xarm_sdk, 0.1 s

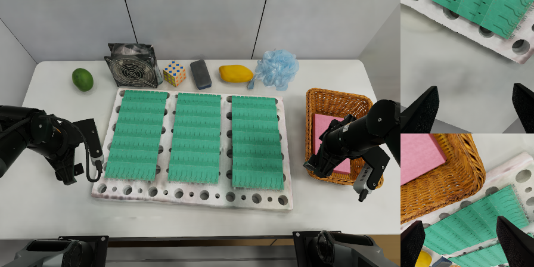R 215 -290 151, 16 13 -98, -79 61 -5, 80. L 223 307 142, 14 8 -99, -91 -39 -16, 79. Camera -17 2 730, 45 -1 -89, -2 -100 0
right.set_servo_cartesian([214.7, -290.1, 151.1, -177.0, 11.5, -126.7])
right.set_gripper_position(682)
left.set_servo_cartesian([223.0, 307.3, 142.2, -170.7, 1.3, -66.8])
left.set_gripper_position(673)

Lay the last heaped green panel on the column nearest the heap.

right.set_servo_cartesian([214.7, -290.2, 151.0, -177.0, 11.5, -126.6])
right.set_gripper_position(685)
left.set_servo_cartesian([223.7, 310.5, 151.1, -170.1, 0.4, -65.7])
left.set_gripper_position(680)
